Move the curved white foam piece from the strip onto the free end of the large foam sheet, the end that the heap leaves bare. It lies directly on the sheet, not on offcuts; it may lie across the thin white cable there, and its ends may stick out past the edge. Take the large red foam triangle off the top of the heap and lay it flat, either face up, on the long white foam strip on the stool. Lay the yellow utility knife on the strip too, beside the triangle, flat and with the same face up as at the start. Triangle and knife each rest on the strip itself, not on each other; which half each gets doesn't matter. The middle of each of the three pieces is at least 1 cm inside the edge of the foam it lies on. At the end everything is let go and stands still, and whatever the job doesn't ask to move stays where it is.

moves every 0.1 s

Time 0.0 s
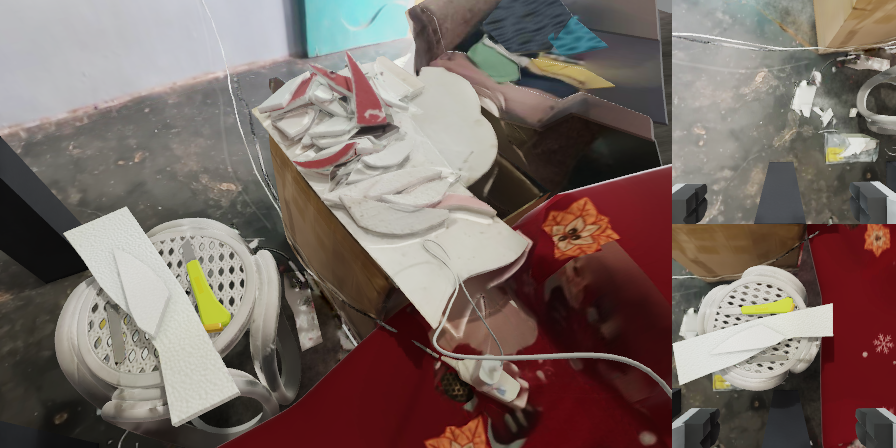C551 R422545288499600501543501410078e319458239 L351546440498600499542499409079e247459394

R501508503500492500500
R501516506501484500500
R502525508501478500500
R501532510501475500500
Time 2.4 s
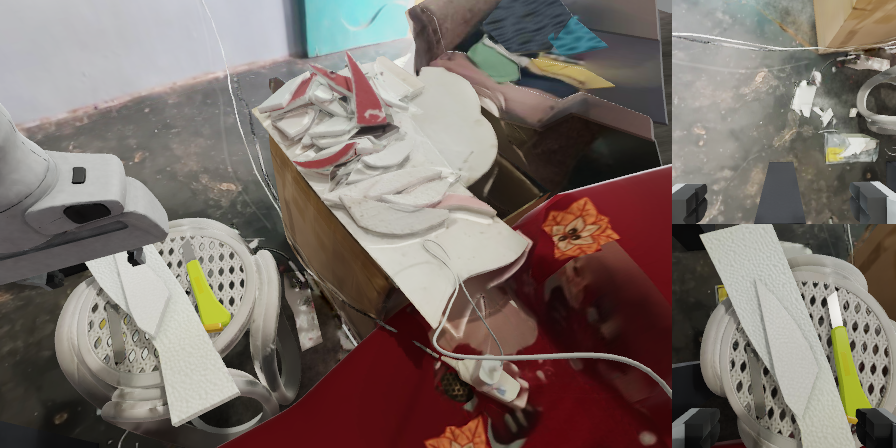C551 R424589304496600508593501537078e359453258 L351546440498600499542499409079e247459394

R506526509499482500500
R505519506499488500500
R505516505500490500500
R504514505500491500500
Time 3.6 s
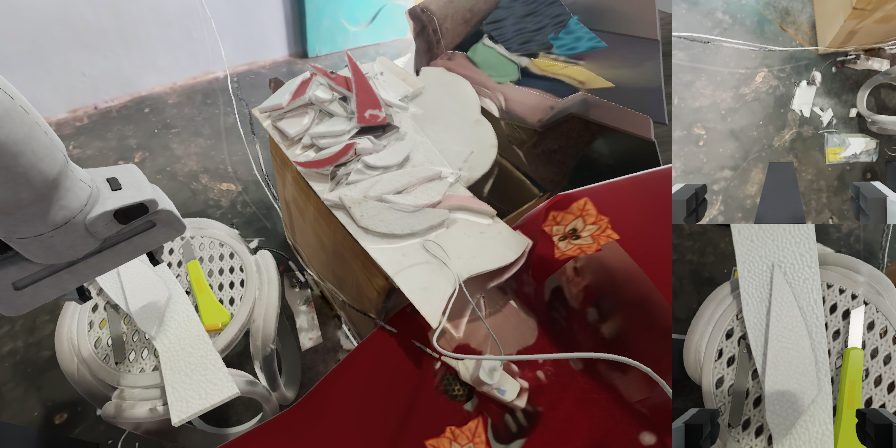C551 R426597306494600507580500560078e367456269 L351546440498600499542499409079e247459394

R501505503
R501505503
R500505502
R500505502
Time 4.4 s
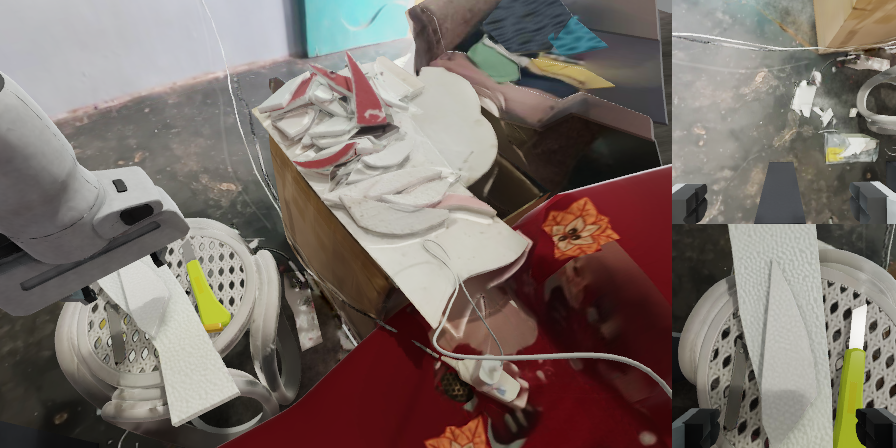C551 R426599307495600506580501560078e368457271 L351546440498600499542499409079e247459394

hold
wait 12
R499512501
R499524502
R499525501
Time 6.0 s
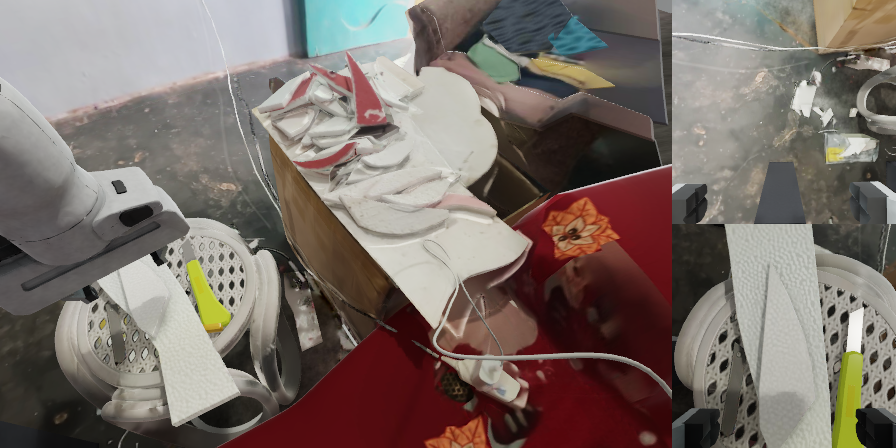C551 R426599307495600508580499560078e368457271 L351546440498600499542499409079e247459394

R499533500
R501535499
R504530500
R506528501
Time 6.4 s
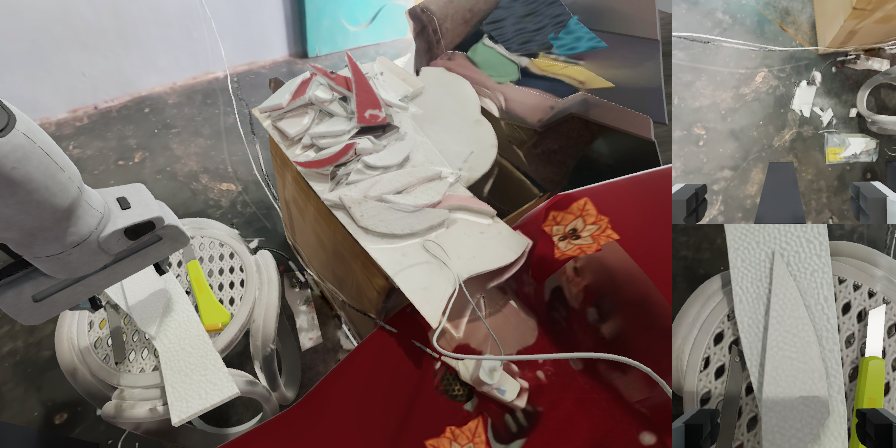C551 R424607307495600508580499560078e373461277 L351546440498600499542499409079e247459394

R506525502
R506523502
R505522502
R505521502
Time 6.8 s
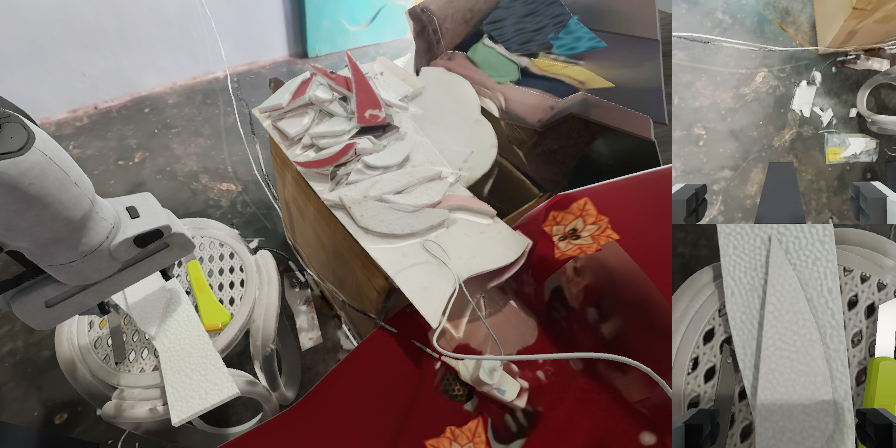C551 R424610308495600507580500560078e376463280 L351546440498600499542499409079e247459394

R504520502
R504519502
R504519502
R504517502
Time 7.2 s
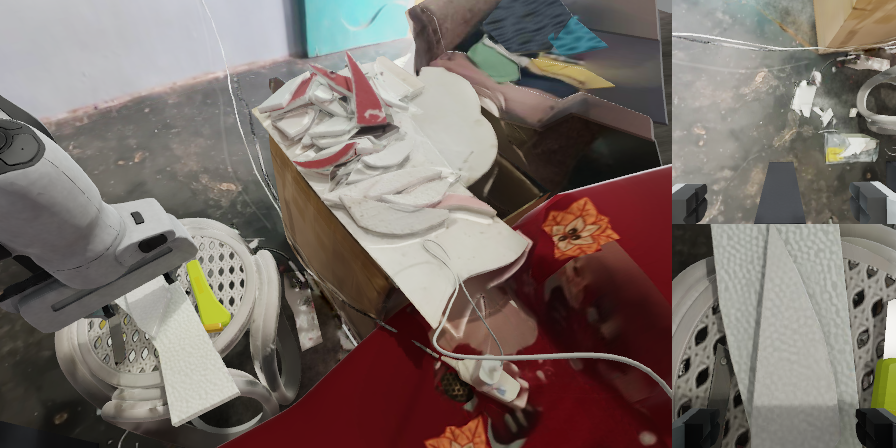C551 R424613308495600507580500560078e379465282 L351546440498600499542499409079e247459394

R504514501
R504512501
R504510501
R504509502
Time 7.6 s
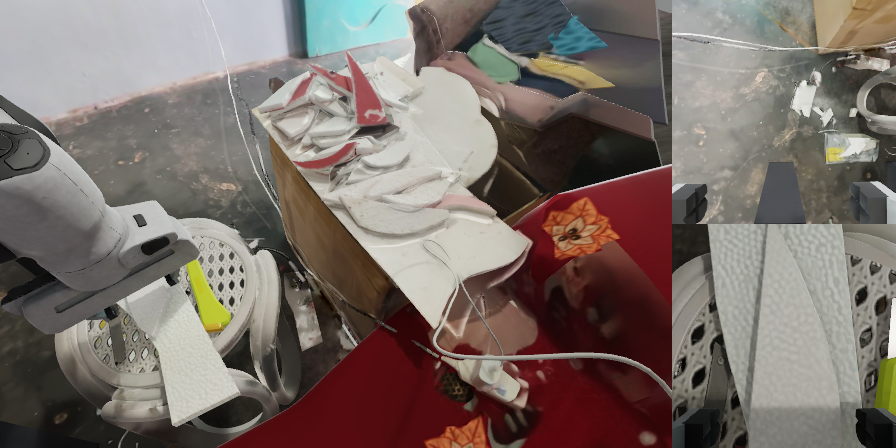C551 R424614308495600507580500560078e380466283 L351546440498600499542499409079e247459394

R504509502
R503509501
R502508500
R501505500
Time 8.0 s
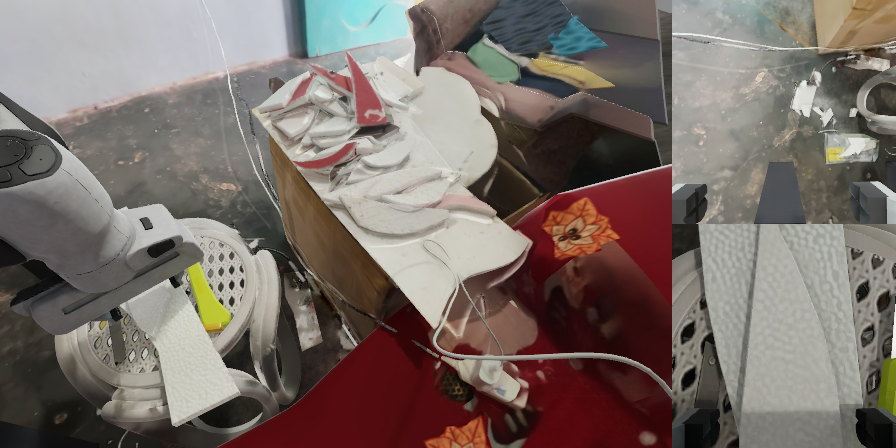C551 R425616308495600506580500560078e382467284 L351546440498600499542499409079e247459394

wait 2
R500497501
R499497500
R499497500
R499497500
R499497500
R499497500
R499497500
R499497500
R499497500
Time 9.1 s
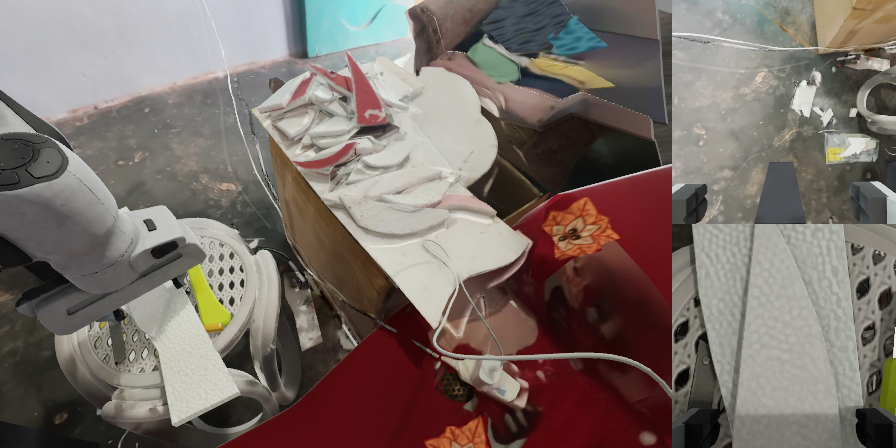C551 R426617308495600506580500560078e383468284 L351546440498600499542499409079e247459394

R499497499
R498498499
R498499498
R497500498
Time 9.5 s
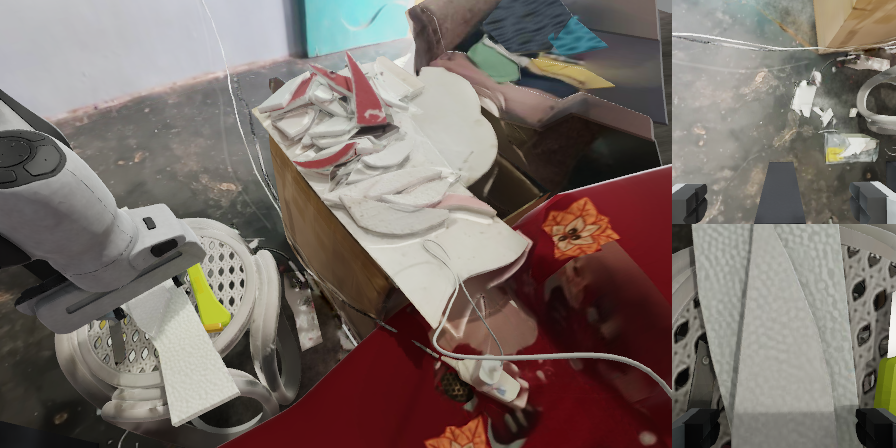C551 R426617308495600507580500560078e382468284 L351546440498600499542499409079e247459394

R497500498
hold
R499500500500500500495
R500500501500500500495
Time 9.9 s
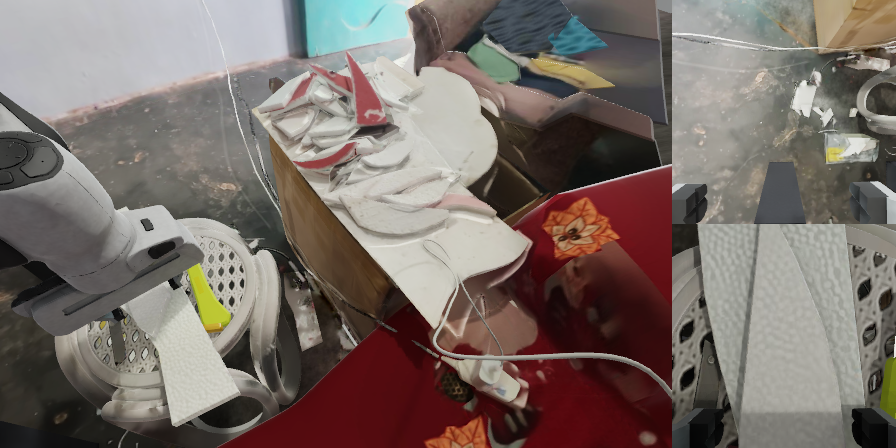C551 R425617308495600506580500560072e382467284 L351546440498600499542499409079e247459394

R500500501501500500494
R500500501500500500494
R500500501500500500495
R501500500500500500494
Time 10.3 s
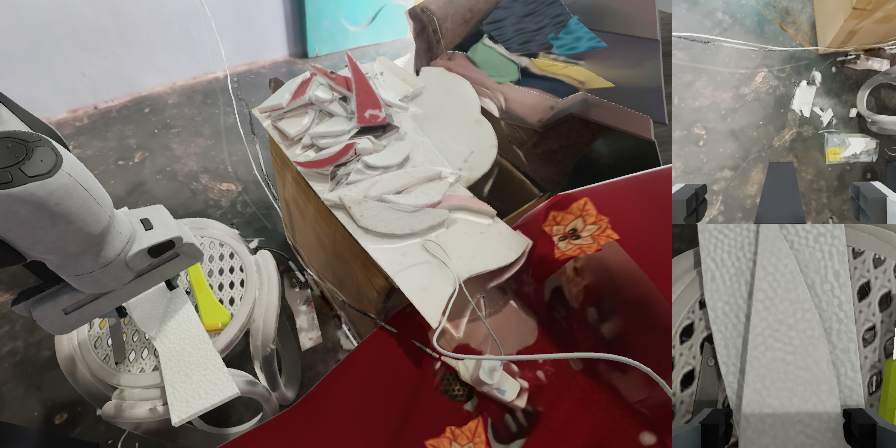C551 R425616308495600507580500560061e382467284 L351546440498600499542499409079e247459394

R501500500500500500494
R501500500500500500494
R501500500500500500494
R501500500500500500495
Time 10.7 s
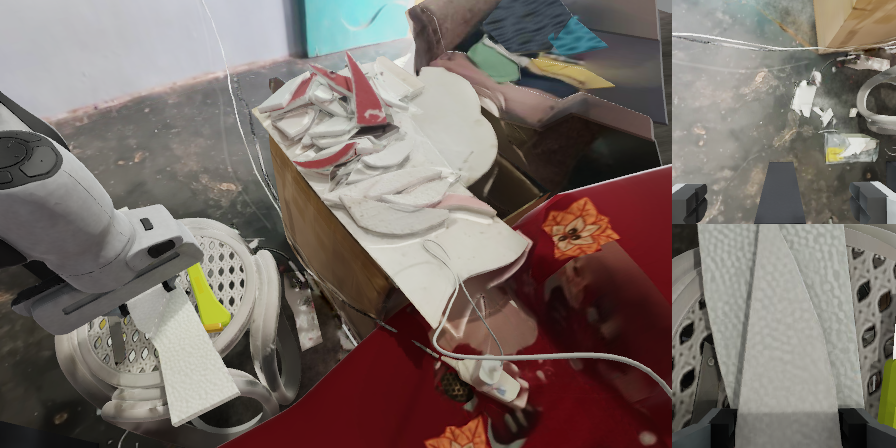C551 R425616308495600507580500560054e382467284 L351546440498600499542499409079e247459394

R501500500500500500494
R501500500500500500507
hold
hold
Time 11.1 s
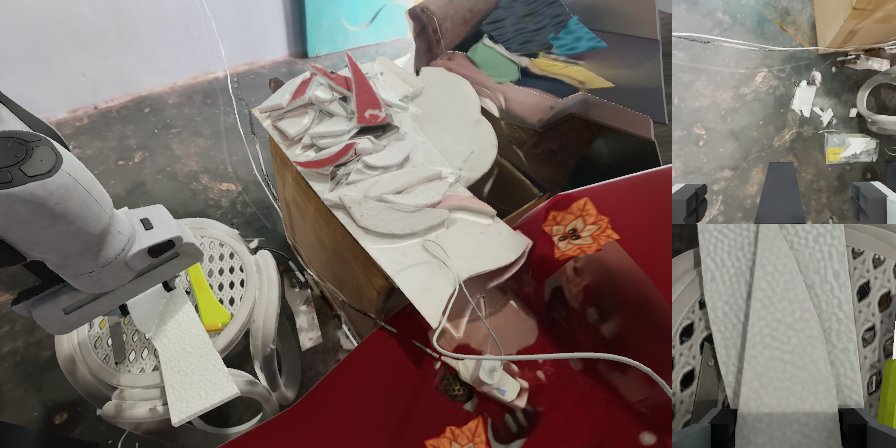C551 R425616308495600507580500560054e382467284 L351546440498600499542499409079e247459394

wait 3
R504486501501508500500
R508471501501516501500
R514462503502523501500
R516458505502526502500
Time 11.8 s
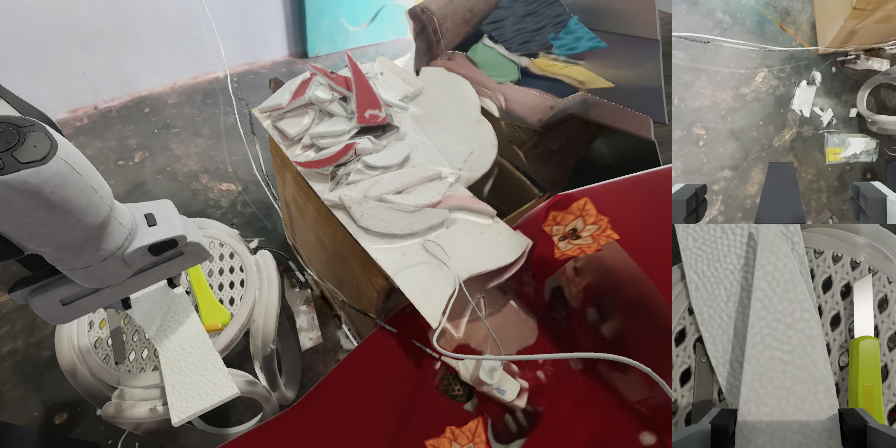C551 R429610308496600509588499548054e379464281 L351546440498600499542499409079e247459394

R520464507502527502500
R525473508502528502500
R533485509501527502500
R541495510501527503500
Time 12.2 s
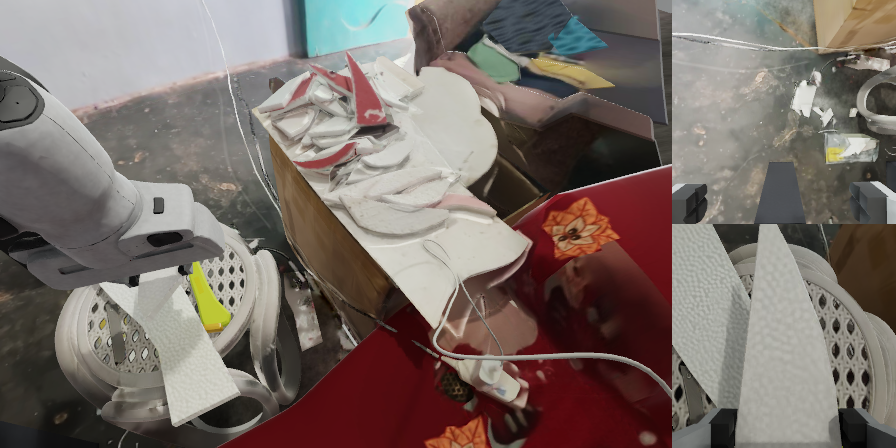C551 R437600310499599514598498521054e374461276 L351546440498600499542499409079e247459394

R532501508500519503500
R536507509499519503500
R540512509499521503500
R535513508499518503500
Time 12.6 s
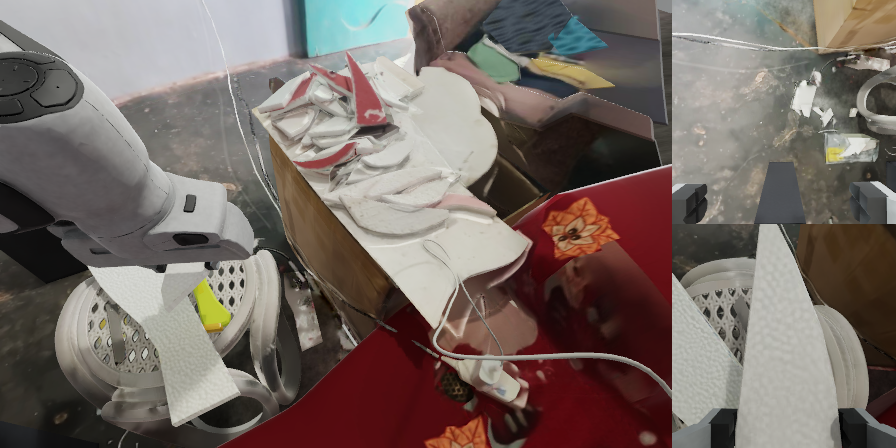C551 R447598311501599516600499502054e377462277 L351546440498600499542499409079e247459394

R540514508499520503500
R544514509500522503500
R537513508500519503500
R541512509500520503500
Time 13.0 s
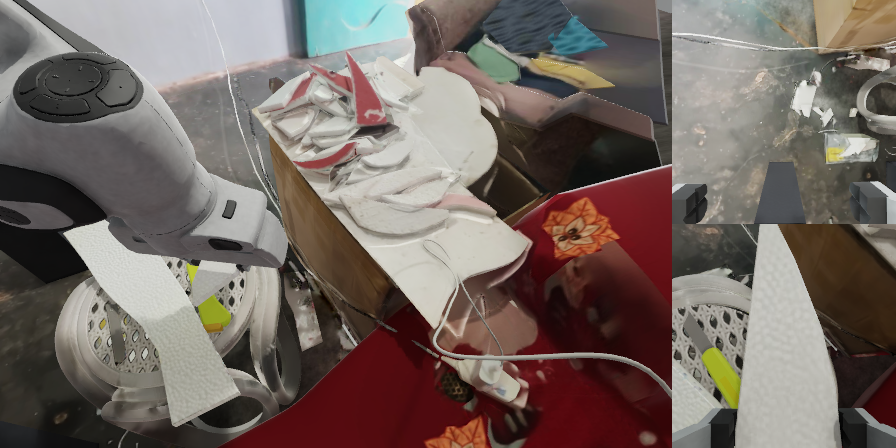C551 R458599313503599516599500484054e382466281 L351546440498600499542499409079e247459394

R544512510501522503500
R537512509501519503500
R541512509501520503500
R544513510501523503500
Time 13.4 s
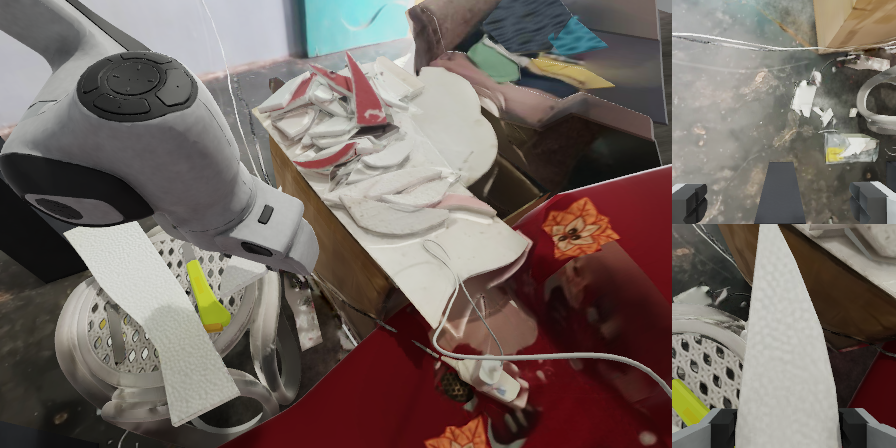C551 R469599314505598517594501466054e386470284 L351546440498600499542499409079e247459394

R538513509500519503500
R541513510500520503500
R544513511501522503500
R537513509501519502500
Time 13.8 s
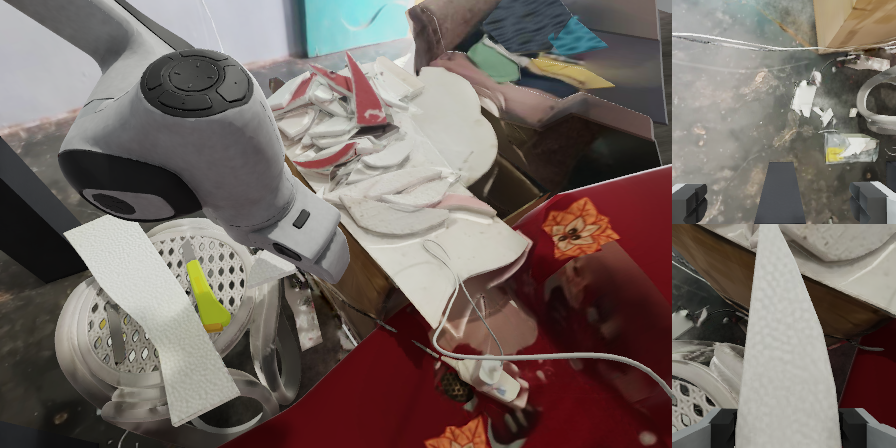C551 R480599316507598517585503448054e391474287 L351546440498600499542499409079e247459394

R541513510501520502500
R545513510501522503500
R538513510501519503500
R542513511501520502500
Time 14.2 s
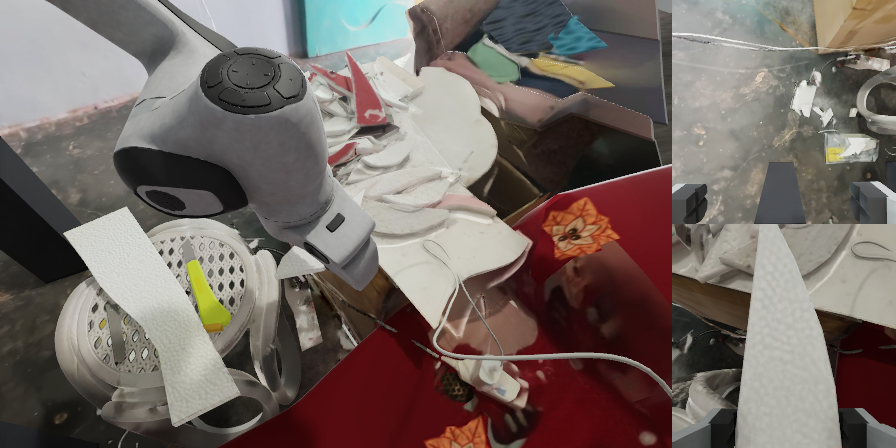C551 R490599317509598517574505433054e395480290 L351546440498600499542499409079e247459394

R545513511501522502500
R537513510501518502500
R541513511501519502500
R545514512501521502500
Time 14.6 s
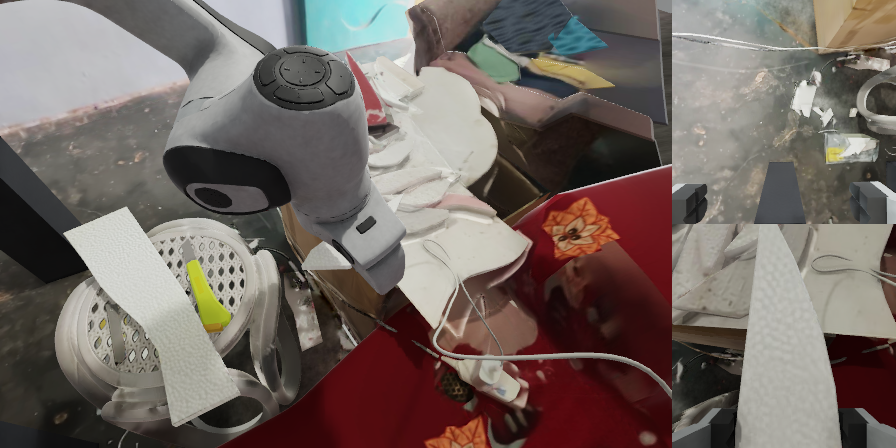C551 R501600319512598517560506420054e399486292 L351546440498600499542499409079e247459394

R538513511501518502500
R540517511501520502500
R542520512501523502500
R544528512501524502500
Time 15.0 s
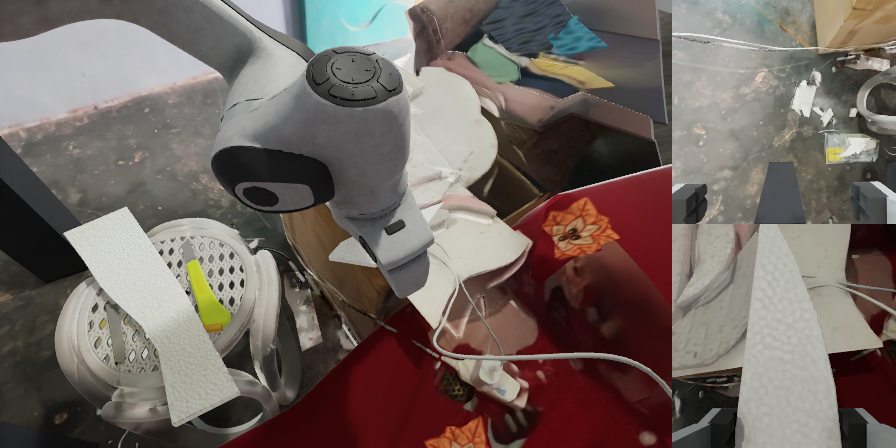C551 R512601320514598516542508409054e404494294 L351546440498600499542499409079e247459394

R545534513501522502500
R534532511501515502500
R528536510500509501500
R522535509500505501500
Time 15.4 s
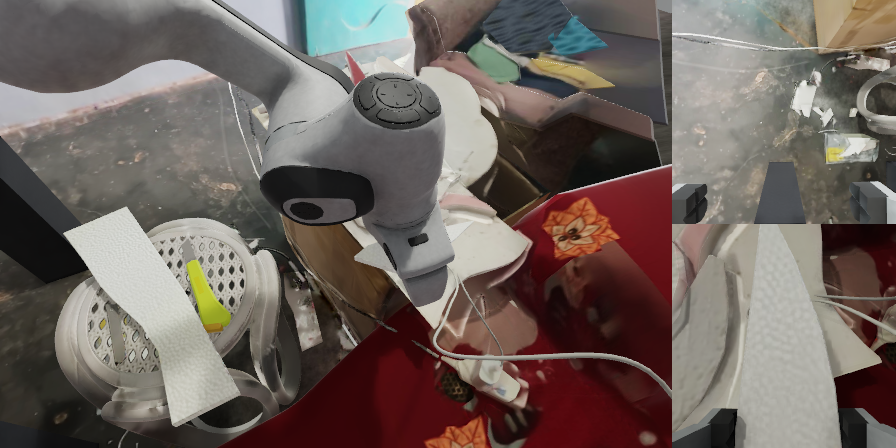C551 R520607321516598514528509405054e409504295 L351546440498600499542499409079e247459394

R518533510500503501500
R514527510
R510524510
R508523510
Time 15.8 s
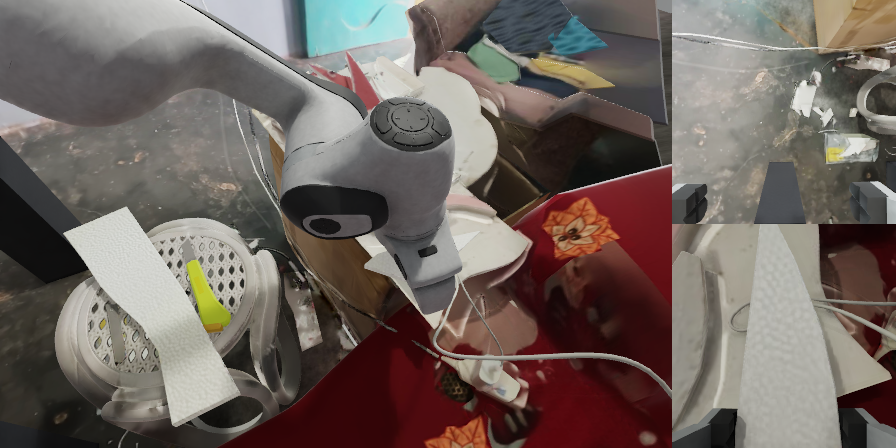C551 R525613321516598513527508404054e412511295 L351546440498600499542499409079e247459394

R506521510
R504521510
R503518509
R502518509
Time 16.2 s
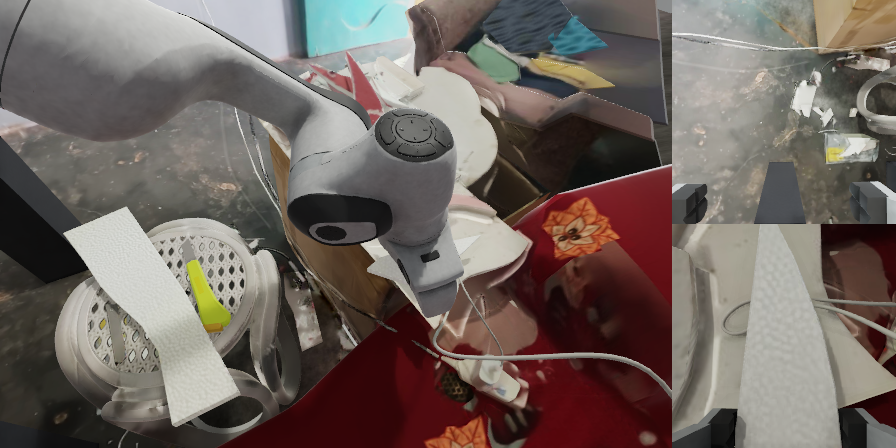C551 R526616321516598513527508404054e414515295 L351546440498600499542499409079e247459394

R502518509
R502519509
R502518509
R501516509
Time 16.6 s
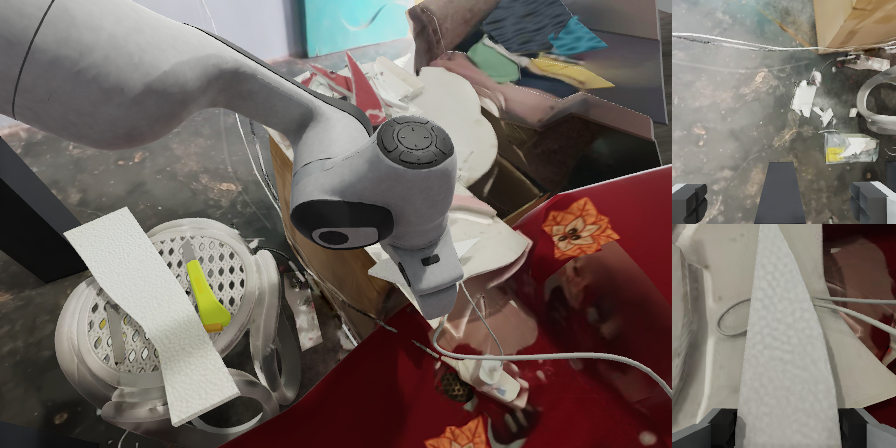C551 R527618321516598513527508404054e414517295 L351546440498600499542499409079e247459394

R501514509
R500512509
R500511509
R499511508
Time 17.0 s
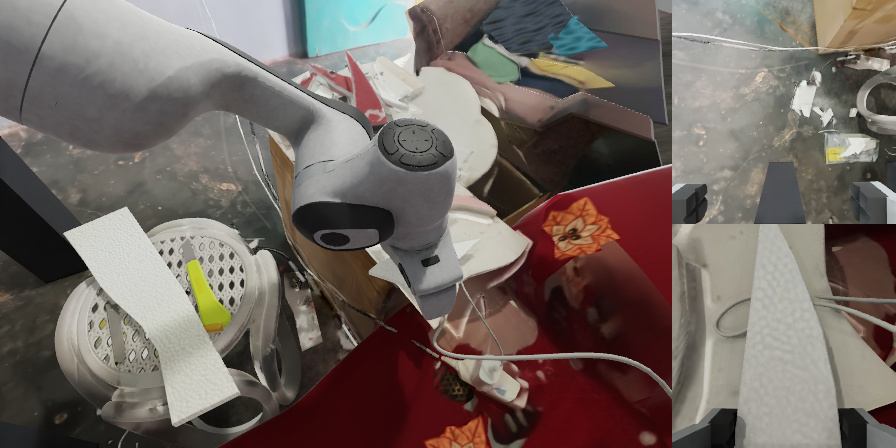C551 R527619322516598513527509404054e415518295 L351546440498600499542499409079e247459394

R500510507
R500508504
R501504502
hold
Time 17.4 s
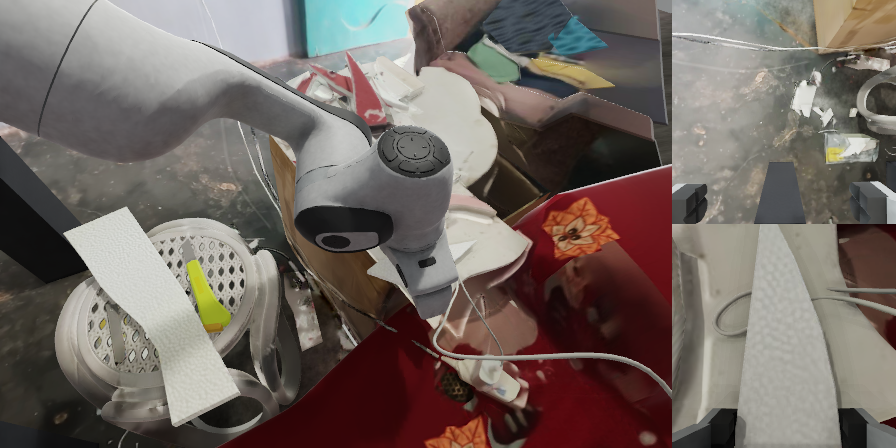C551 R527622323515598514526509404054e415521295 L351546440498600499542499409079e247459394

R501498500
R500497499
R499497499
R498498499
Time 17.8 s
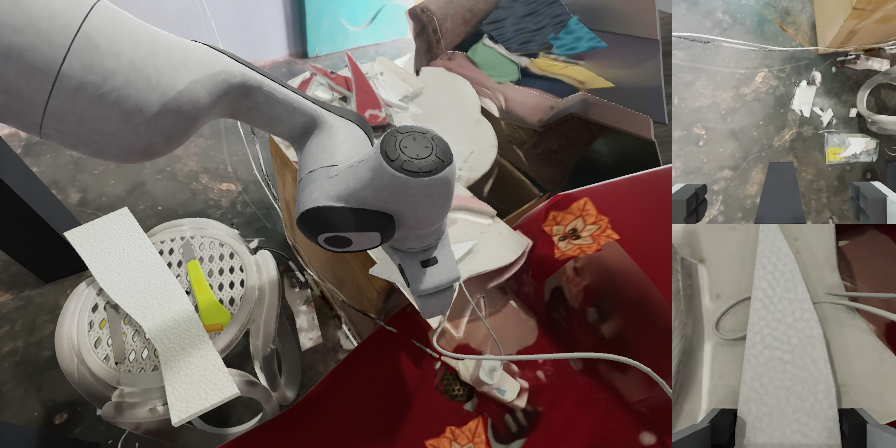C551 R527622323515598514526510404054e415521295 L351546440498600499542499409079e247459394

R498499499
R498499499
R498499499
R498499499
R498499499
R498499499
R498499499
R498499499
R498499499
R498499500
R498499500
R499499501
hold
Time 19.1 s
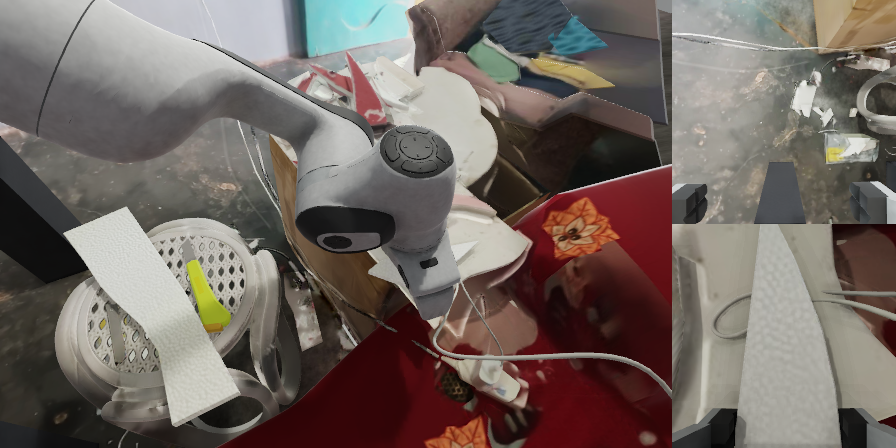C551 R527621323515598514525510404054e415520295 L351546440498600499542499409079e247459394

hold
R499500501500499500514
R499500501500500500512
R499500500500500500507
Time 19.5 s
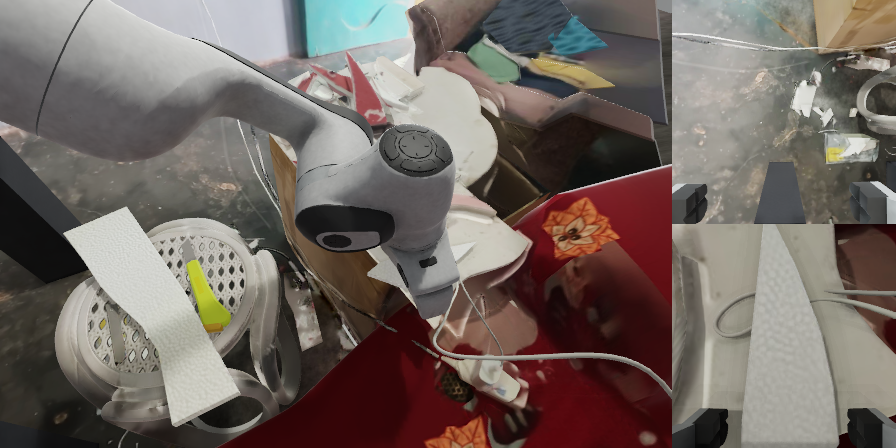C551 R527621323515598514526510404067e415520295 L351546440498600499542499409079e247459394

hold
hold
hold
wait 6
R497477504503496497500
